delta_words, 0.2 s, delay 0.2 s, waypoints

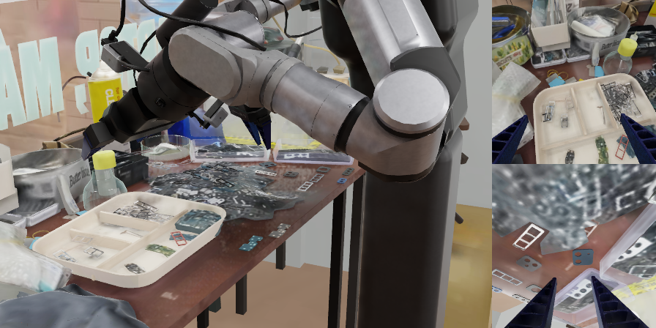R 38 444 1478, 27 95 15, -49 0 87, 40. L -202 304 1004, -61 58 54, 64 -4 76, 103. Camera 502, 0 32 95, 100 0 0

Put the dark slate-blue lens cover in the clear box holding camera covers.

R right 4 down 3 away 10 tipaway 1 tipright 1 close 1
